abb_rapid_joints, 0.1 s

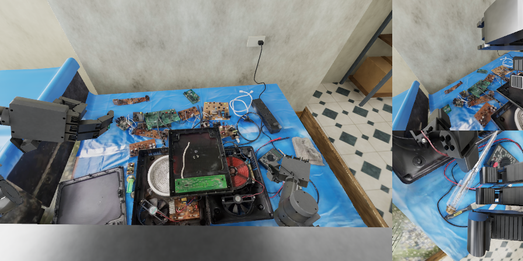R joints -113 108 -119 98 80 55 70, 396 -359 142, -6 3 -100, -51 86 6, 10, tips -60 -80 124, -61 -97 122, -34 -106 113, -6 -90 64. L joints -111 -68 -131 106 -91 -131 -52, 445 380 478, 82 32 -48, 33 -94 -7, 128, tips -62 48 147, -94 191 126, -73 218 120, -11 105 32. Torso joints 147. Base. Camera 59 0 891, 62 1 -78, 1 -100 -1
T_ROB_R: MoveAbsJ [-113.4,108.3,-119.0,98.4,80.0,55.1,70.0], vmax, fine, tool0;
T_ROB_R: g_MoveTo 10.0;
T_ROB_R: Set_thumb [-60.1,-79.8,124.4];
T_ROB_R: Set_index [-61.0,-97.3,121.7];
T_ROB_R: Set_middle [-34.2,-105.6,112.8];
T_ROB_R: Set_ring [-5.6,-90.0,63.8];
T_ROB_L: MoveAbsJ [-111.4,-68.2,-130.5,105.7,-90.9,-131.3,-51.6], vmax, fine, tool0;
T_ROB_L: g_MoveTo 127.7;
T_ROB_L: Set_thumb [-61.6,47.6,146.5];
T_ROB_L: Set_index [-94.4,191.4,126.1];
T_ROB_L: Set_middle [-73.1,218.0,119.6];
T_ROB_L: Set_ring [-11.0,104.7,32.2];
Set_torso [147.2];
Set_base [0.0,0.0,0.0];

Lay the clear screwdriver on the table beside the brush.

T_ROB_R: MoveAbsJ [-113.3,108.3,-117.9,98.4,79.9,56.0,70.8], vmax, fine, tool0;
T_ROB_R: g_MoveTo 9.2;
T_ROB_R: Set_thumb [-60.0,-79.8,124.3];
T_ROB_R: Set_index [-60.9,-97.0,121.4];
T_ROB_R: Set_middle [-34.0,-105.1,112.1];
T_ROB_L: g_MoveTo 127.5;
T_ROB_L: Set_thumb [-61.6,47.8,146.5];
T_ROB_L: Set_index [-94.7,191.9,125.9];
T_ROB_L: Set_middle [-73.6,218.7,119.2];
